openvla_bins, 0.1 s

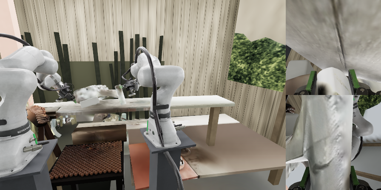R -223 -63 1306, -63 25 -73, 70 -21 -68, 57. L -606 63 1316, 75 66 1, -3 2 100, 52. Camera 453, 0 -96 -26

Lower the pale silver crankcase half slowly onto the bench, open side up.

128 129 128 128 128 129 47 128 129 128 128 127 128 34
